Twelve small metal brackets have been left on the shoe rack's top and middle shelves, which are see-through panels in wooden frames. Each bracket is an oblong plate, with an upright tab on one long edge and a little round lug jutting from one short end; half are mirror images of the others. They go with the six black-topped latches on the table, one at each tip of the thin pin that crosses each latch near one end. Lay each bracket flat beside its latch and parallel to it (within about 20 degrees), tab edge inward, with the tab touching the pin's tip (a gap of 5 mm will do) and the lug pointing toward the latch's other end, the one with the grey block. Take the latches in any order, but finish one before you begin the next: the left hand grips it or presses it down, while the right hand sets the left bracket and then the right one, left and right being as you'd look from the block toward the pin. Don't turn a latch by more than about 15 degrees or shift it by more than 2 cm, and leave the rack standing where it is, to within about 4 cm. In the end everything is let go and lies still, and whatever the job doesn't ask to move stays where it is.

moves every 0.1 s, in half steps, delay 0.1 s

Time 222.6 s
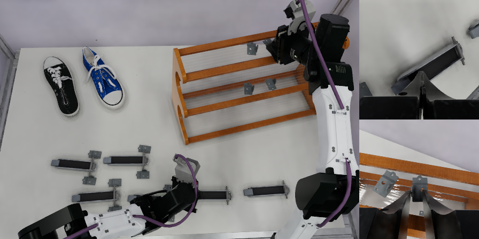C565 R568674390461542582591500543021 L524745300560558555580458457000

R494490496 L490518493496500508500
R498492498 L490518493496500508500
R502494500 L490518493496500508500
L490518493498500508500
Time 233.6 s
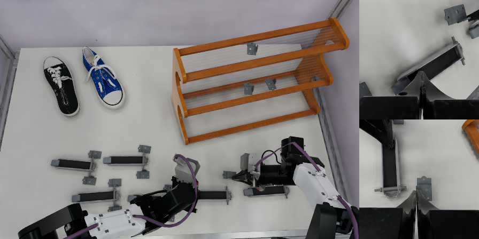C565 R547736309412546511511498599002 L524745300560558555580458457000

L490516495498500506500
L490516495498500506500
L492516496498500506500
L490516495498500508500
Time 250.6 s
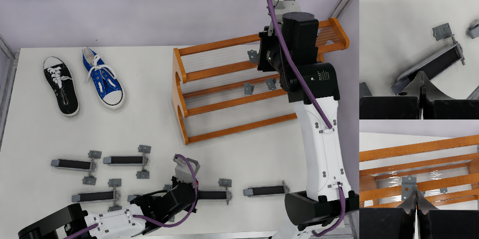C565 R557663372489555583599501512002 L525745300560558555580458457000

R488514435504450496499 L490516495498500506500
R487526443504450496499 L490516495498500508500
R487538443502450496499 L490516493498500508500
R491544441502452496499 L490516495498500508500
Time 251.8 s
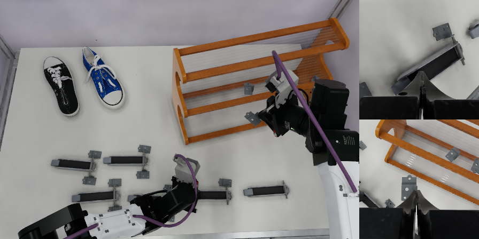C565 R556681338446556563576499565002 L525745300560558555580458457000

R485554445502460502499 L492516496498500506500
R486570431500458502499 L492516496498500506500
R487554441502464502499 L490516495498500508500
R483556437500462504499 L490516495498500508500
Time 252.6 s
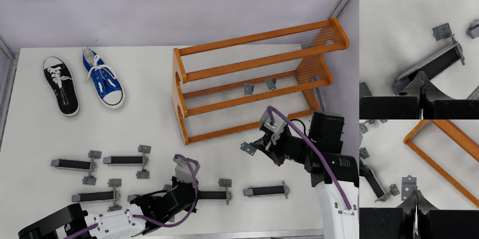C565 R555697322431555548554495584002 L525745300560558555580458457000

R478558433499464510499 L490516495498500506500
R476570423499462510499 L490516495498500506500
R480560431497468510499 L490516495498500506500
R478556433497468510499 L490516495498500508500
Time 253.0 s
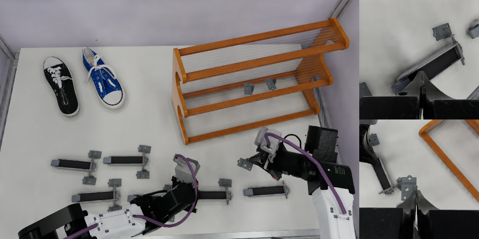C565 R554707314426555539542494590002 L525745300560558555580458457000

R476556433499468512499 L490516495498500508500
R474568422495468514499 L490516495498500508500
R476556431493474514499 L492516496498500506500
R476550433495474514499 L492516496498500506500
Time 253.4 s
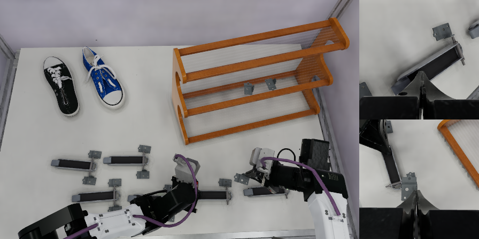C565 R552717306422555530530492595002 L525745300560558555580458457000

R474550432495474514499 L492516496498500506500
R472558426493474516499 L490516495498500506500
R474546434491480516499 L490518495498500508500
R475536441489482515499 L490516495498500508500
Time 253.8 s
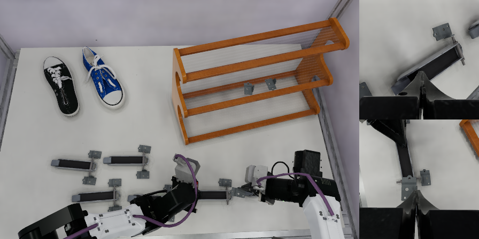C565 R551726299419555521519491598002 L525745300560558555580458457000

R477526449489486517499 L490516495498500508500
R477526451487488517499 L490516495498500506500
R479524451485490517499 L492516496498500506500
R480518455485492517499 L492516496498500506500
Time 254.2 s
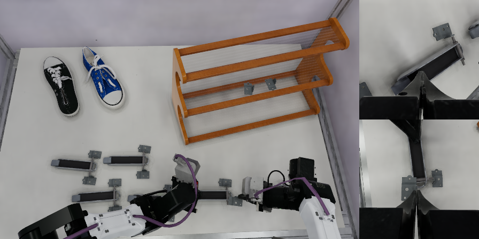C565 R550732294418554516513491599002 L525745300560558555580458457000

R482508465487494517499 L490516495498500508500
R482506467487496517499 L490516495498500508500
R482506469485498517499 L490516495498500508500
R482508469485498517499 L492516496498500506500
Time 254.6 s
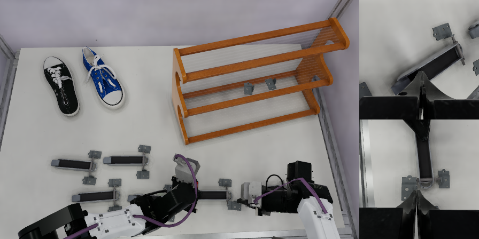C565 R549734291417554513509491599002 L525745300560558555580458457000

R482510471485498515499 L492514496498500506500
R481508473487498515499 L492514496498500506500
R483502475487500515499 L490516495498500506500
R485498477487500515499 L490516495498500506500
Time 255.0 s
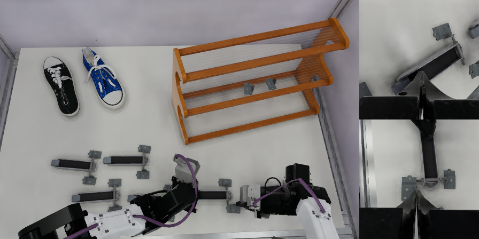C565 R549737290417554512509492599002 L525745300560558555580458457000

R485494479487500515499 L490516495498500508500
R483494479487500515499 L490516495498500508500
R483494479487500515499 L490516495498500508500
R483494479487500515499 L492516496498500506500
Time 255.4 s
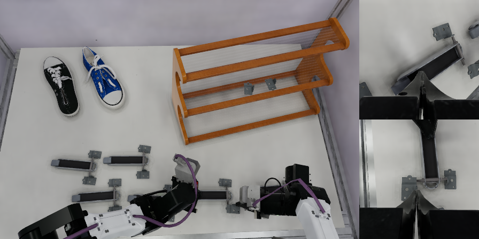C565 R549737290416554511508491599002 L525745300560558555580458457000

R487494479487502513499 L492514496498500506500
R489492481489500511499 L492516496498500506500
R493494486492500508499 L490516495498500506500
R496496492496500504499 L490516495498500506500
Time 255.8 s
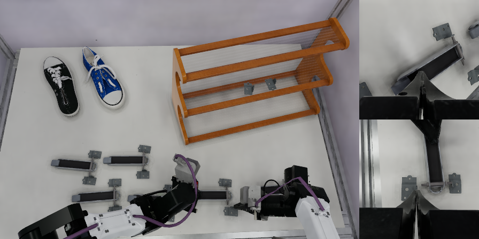C565 R547737288414549509508496600002 L525745300560558555580458457000

R498498496 L490516495498500508500
L490516495498500508500
L490518495498500508500
L492516496498500506500
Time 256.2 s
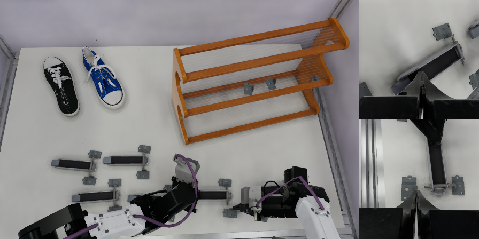C565 R546736287413548508508498600002 L525745300560558555580458457000

L492516496498500506500
L490516495498500506500
L490516495498500508500
L490516495498500508500
L490518495498500508500
R502520506 L492516496498500506500
R500534508504500498499 L492516496498500506500
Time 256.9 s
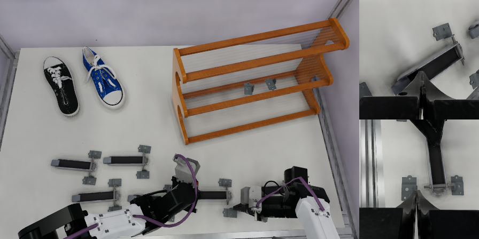C565 R546736287413548509508497600002 L525745300560558555580458457000

R499542512 L492516496498500506500
R501532514508502498499 L490516495498500508500
R499526514506500498499 L490516495498500508500
R497522510 L490516495498500508500
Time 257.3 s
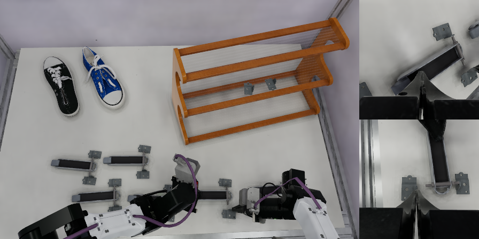C565 R546741287413548510510498600002 L525745300560558555580458457000

R496518506502498500499 L492516496498500506500
R496514504 L492514496498500506500
R496510506 L492516496498500506500
R494508508 L490516495498500506500
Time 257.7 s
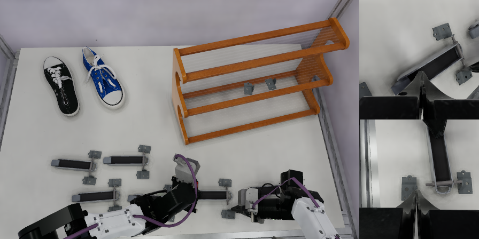C565 R546744287413548510510498599002 L525745300560558555580458457000

R493506510 L490516495498500506500
R493504514 L490516495498500508500
R495504516 L490516495498500508500
R497502518 L490516495498500508500
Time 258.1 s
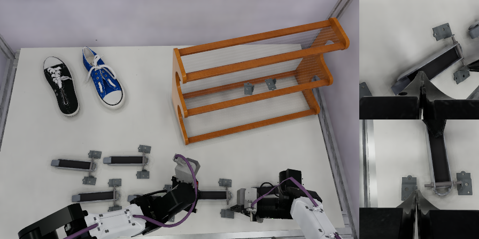C565 R546745288413548509510498600002 L525745300560558555580458457000

R497500518 L492516496498500506500
R497498518 L492514496498500506500
R499498518504496498499 L492514496498500506500
R499498516506496498499 L490516495498500506500
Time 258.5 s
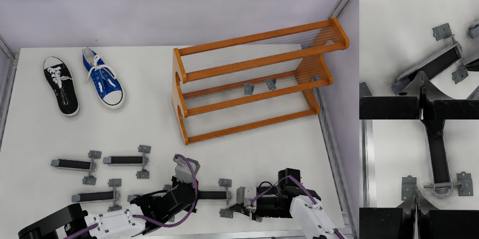C565 R545745288413548509510500599002 L525745300560558555580458457000

R501498516506496498499 L490516495498500506500
R501498516508496496499 L490516495498500508500
R501498516506496496499 L490516495498500508500
R501498514506498496499 L490516495498500508500
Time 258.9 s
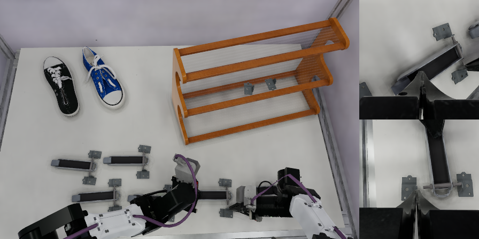C565 R545745289412547508510500600002 L525745300560558555580458457000

R503498512 L492516496498500506500
R504500506 L492514496498500506500
L492514496498500506500
L490516495498500506500
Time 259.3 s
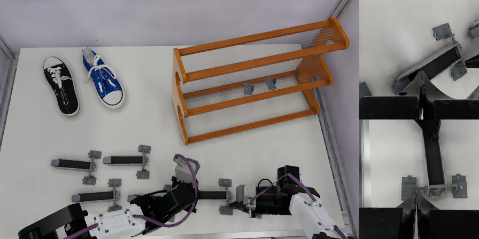C565 R545745290412547509509498600002 L525745300560558555580458457000

L490516495498500506500
L490516495498500506500
L490516495498500508500
L490516495498500508500
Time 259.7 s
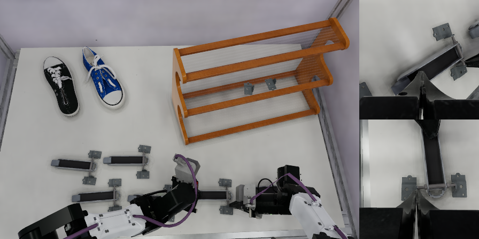C565 R545745290413548509509497600002 L525745300560558555580458457000

L490516493498500508500
L490516495498500506500
L492516496498500506500
L492516496498500506500
R498500498500500502514 L490516495498500508500
R498500498500500502511 L490516495498500508500
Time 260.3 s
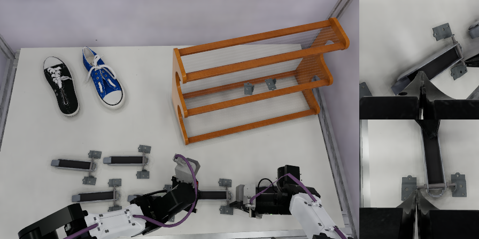C565 R545745290413549509509497600003 L525745300560558555580458457000

R498500498500500502509 L490516495498500508500
L492516496498500506500
L492514496498500506500
L492516496498500506500
L490516495498500506500
L490516495498500506500
R508492498 L490516495498500508500
R518484499 L490516495498500508500
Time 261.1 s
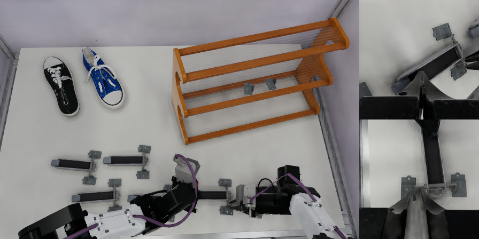C565 R545745290413549509509497600013 L525745300560558555580458457000

R524472497 L502496502500500498500
R526460497 L516476509505500490500
R522450501496504500507 L525456513509498482500
R522444507492510500507 L535436520511498475500
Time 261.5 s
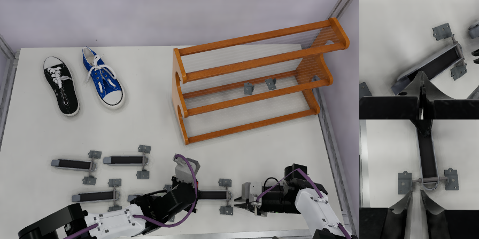C565 R549741292413548511511496599014 L525745300560558555580458457000

R524446529490520501506 L535436520511498475500
R527450552492528502500 L533438518511498475500
R525462555490530503500 L533438518511498477500
R524462565492532504500 L533438518511498477500
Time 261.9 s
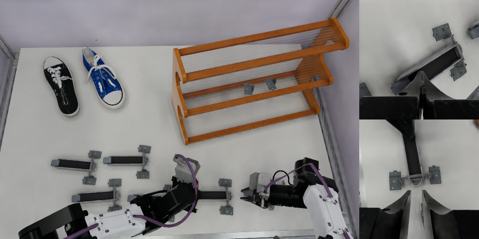C565 R553734298414548519519496598019 L525745301560558555580458457000

R530458578496534504500 L533438518511498477500
R533452590500536506500 L533438518511498477500
R528460574502530506500 L531440518511498477500
R528460574502530506500 L531442518511498477500
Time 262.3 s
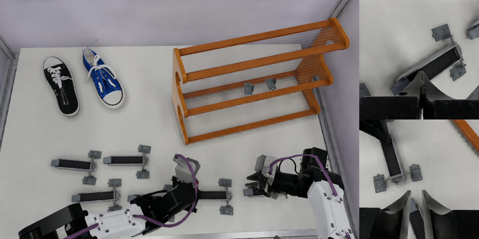C565 R557729307418549530533499594019 L525745301561557555579457457000

R530456576502530506500 L527446516509498480500
R535448590504534504500 L521454513507498484500
R532456576506528502500 L514464509507498488500
R534458576504530502500 L510470507504500492500
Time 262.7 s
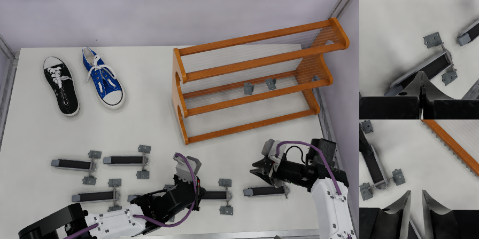C565 R560723317422547541546499589019 L528741302564552557577453456000

R538460578502532500500 L504478504
R545452591504536498500 L502486502
R542460580504532496500 L500494502
R544460581504534496500 L498504500
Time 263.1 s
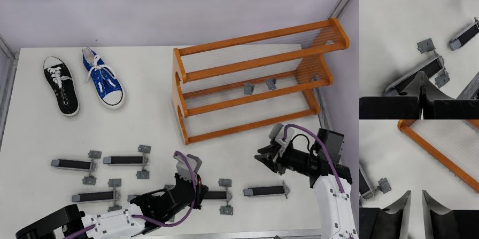C565 R563717326426545550557500582019 L529737303566548558575451456000

R546458583504536498500 L496508500
R551450595506540498500 L496508500
R544456581508534496500 L496508500
R544456583510536497500 L496508500
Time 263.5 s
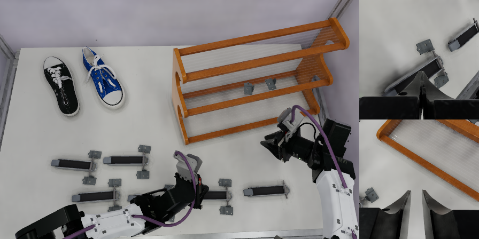C565 R568713335434545560568501573019 L529737303566548558575451456000

R543454586510538499500 L496508500
R549446601510542499500 L496508498
R539452584512532499500 L496508498
R539450586512534499500 L498506498
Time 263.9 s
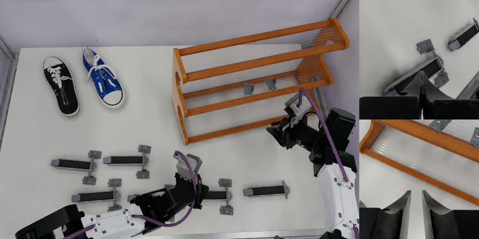C565 R573708345443544570578502563019 L529737303566548558575451456000

R539450588514538499500 L498506498
R543444600514542499500 L498504498
R546438611516544499500 L500494500
R546436613518546501500 L500484500
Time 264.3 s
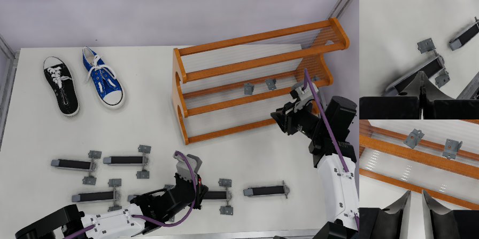C565 R576704355452542577586503551019 L529738303565549558575451456000

R544436609520546501500 L500478500
R534448610520542501500 L504460500
R528454614520538501500 L506448502
R520464605518530499500 L514448501496494500500
